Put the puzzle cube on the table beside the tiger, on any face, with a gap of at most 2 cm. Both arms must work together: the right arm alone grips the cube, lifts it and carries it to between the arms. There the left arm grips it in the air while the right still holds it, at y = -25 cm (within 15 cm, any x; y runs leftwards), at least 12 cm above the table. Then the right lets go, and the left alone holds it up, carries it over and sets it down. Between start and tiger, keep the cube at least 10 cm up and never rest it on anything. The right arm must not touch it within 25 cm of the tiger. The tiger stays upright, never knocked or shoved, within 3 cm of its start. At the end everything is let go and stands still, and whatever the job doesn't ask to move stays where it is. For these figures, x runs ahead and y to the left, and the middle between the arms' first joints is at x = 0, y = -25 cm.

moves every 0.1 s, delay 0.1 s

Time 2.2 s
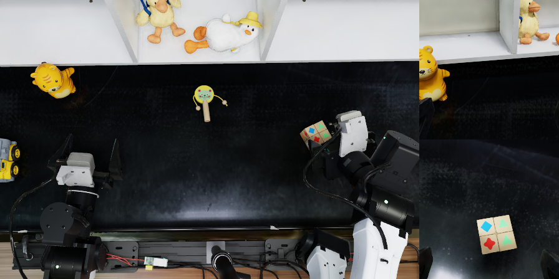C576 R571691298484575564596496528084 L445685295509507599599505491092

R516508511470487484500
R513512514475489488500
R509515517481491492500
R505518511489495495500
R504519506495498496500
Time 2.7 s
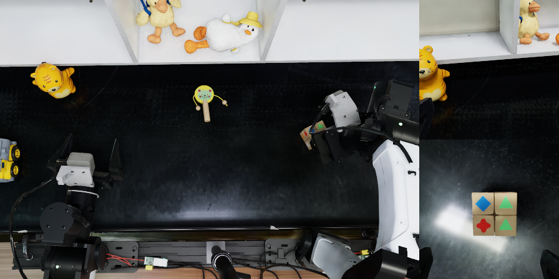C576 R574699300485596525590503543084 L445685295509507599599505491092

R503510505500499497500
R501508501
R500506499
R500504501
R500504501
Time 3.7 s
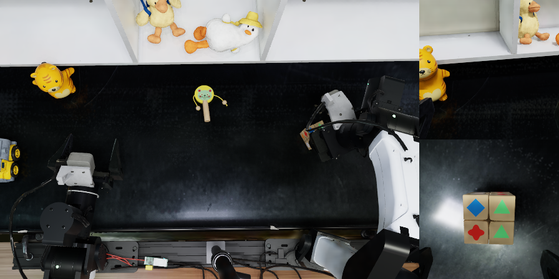C576 R575704302488597521589502545084 L445685295509507599599505491092

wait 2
R498508502500501500500
R496516504
R494528505
R494534506498503501500
R495532504498503501500
R496528502498503501500
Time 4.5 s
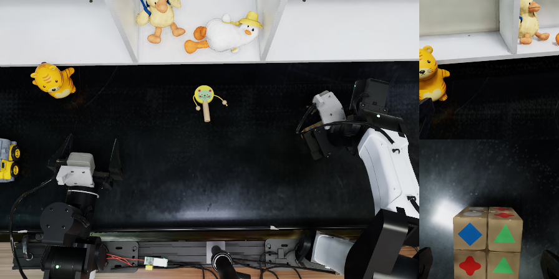C576 R573713305488597522589500547084 L445685295509507599599505491092

R498518502
R498513501
R499506501
R500503500
hold
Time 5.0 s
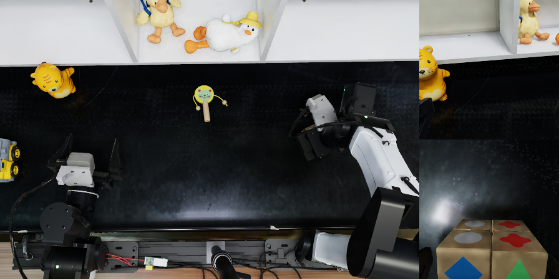C576 R572720306488597521589501546084 L445685295509507599599505491092

hold
hold
R500500500500502500460 L500500500500500500494
R500500500500502500460 L500500500500500500494
R500500500500501500460
R500499500500500500460
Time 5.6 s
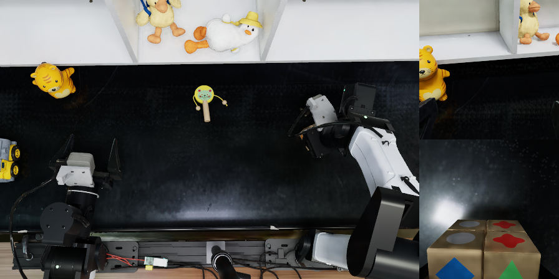C576 R572721306488597521589501545049 L445685295509507599599505491087

R500499500500500500460
R500499500500500500460
R502480508504500501490 L511492499501503500500
R504460515508500502490 L521484498501507500500
R503443516507500504490 L530480497501515500500
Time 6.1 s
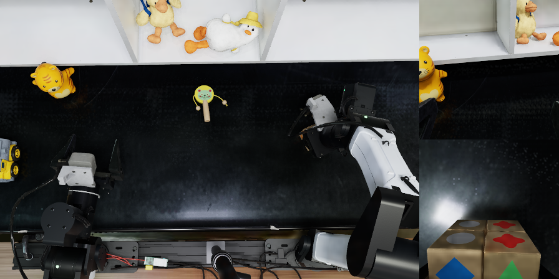C576 R572720305488597520589502545049 L448685295512508599599505488087

R501431519508499507490 L531474496502520500500
R494421517506501515490 L534473495502527500500
R487416514504502522490 L538475493501532500500
R468422512501503528490 L537478492501534501500
R450435509498503532490 L538479491502536501500
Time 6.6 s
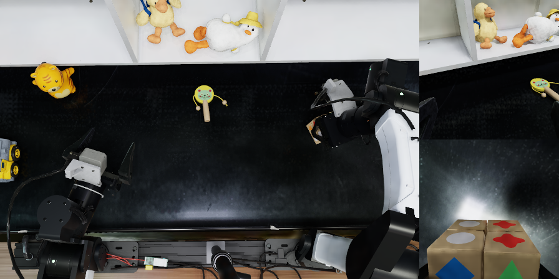C576 R570695305474596514590518540049 L457680294535510593593504464087

R434458503494505535490 L536480492502536501500
R424470501492506536490 L535481491502536501500
R420472498491507537490 L534482491502536501500
R419473495489507537490 L532482492503535501500
R421477491486508537490 L532483492504536501500
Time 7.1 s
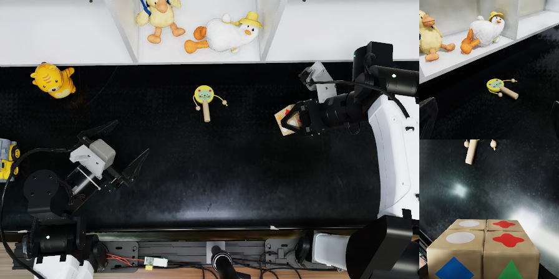C576 R545683304441581507578554533049 L467677294568512572572502431087

R422477490484508537490 L531484491504536500500
R426482489483509532490 L528485493505534500500
R430485488482509528490 L525485496505532500500
R437487487483507522490 L526491499503526500500
R442489487483505518490 L527496503502520500500
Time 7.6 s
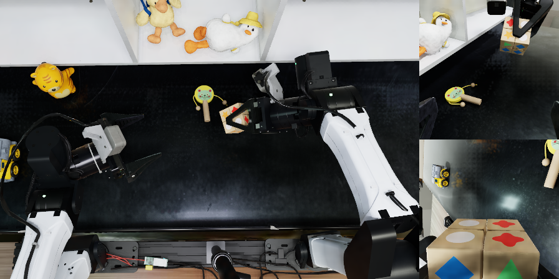C576 R515684304417556504556580521049 L477677295590515540541496409087

R457487489487503513490 L522495502504513500500
R470486489491501509490 L517490504506507500500
R485487493495501506490 L510488503506504499500
R493487495498500504490 L506490504503502499500
R498488496500500503490 L503493504
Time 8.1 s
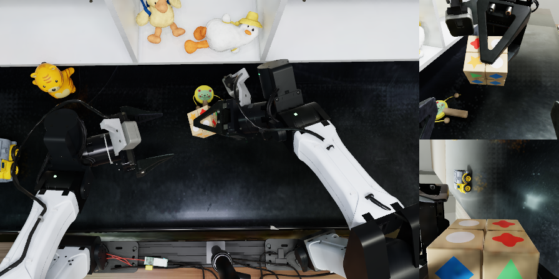C576 R500684302412547502547588511049 L483677296595514528528498404087

R499487496502499503490 L503493504
R499487496502498503490 L502493504
R499487496503498503490 L502493504
R499489497503498503490 L502494503
R499491498502498503490 L501496502
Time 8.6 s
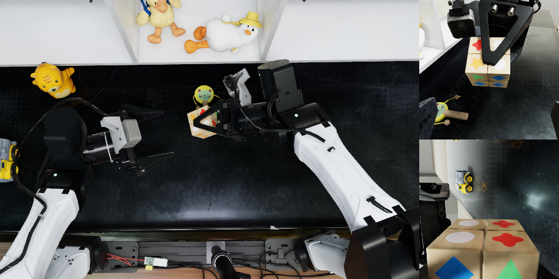C576 R500683302412547502547588509049 L484676296595514527528498404087

R499495499 L500498501
R499497500
hold
hold
hold
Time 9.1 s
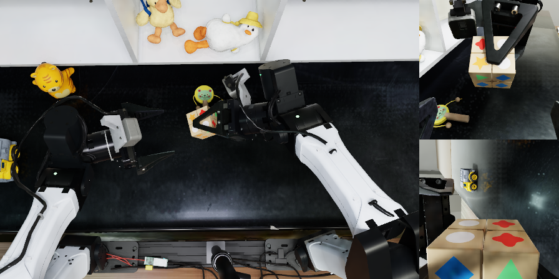C576 R499681301410545501544589510049 L484675297595514527528499404087

hold
hold
hold
L510503505499498501500
L519506511498496501500
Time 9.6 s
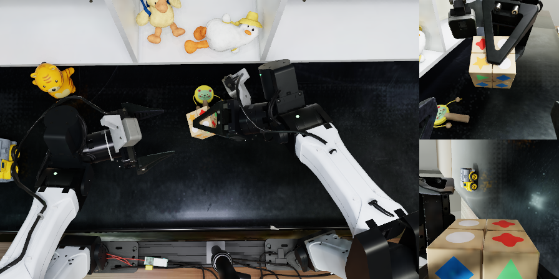C576 R499681301410544501544589511049 L484675297595513527527500404087

L532510515497495501500
L538514518495495501500
L536514515494495501500
L529510514496495500500
L520504511498496500500
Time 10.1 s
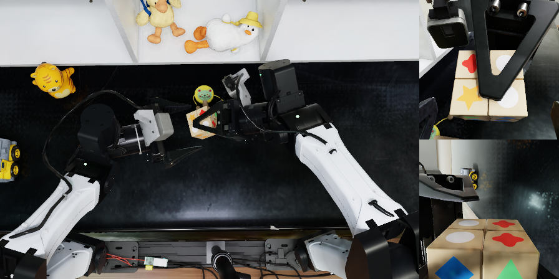C576 R499681301410544501544589511049 L499678300596514526526500403087

L514503509498498500500
L507502506
L503500504
L501500502
hold
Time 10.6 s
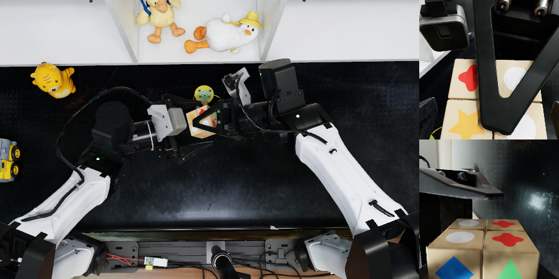C576 R499680301410544501544589511049 L503679303595515527527499404087

hold
hold
L501500500500499500460
L501501500500499500460
L500500500500499500460
L500501500500500500460
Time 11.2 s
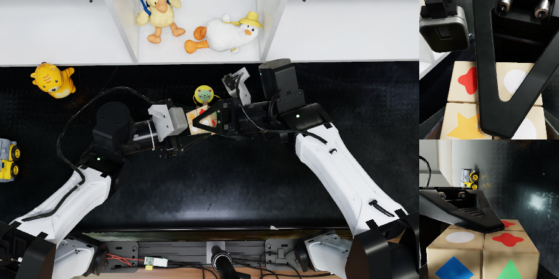C576 R499680301410544501544589512049 L504679303595514527528499404049

L500501499500500500460
L500501499500500500460
hold
hold
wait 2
R500501500500501500529
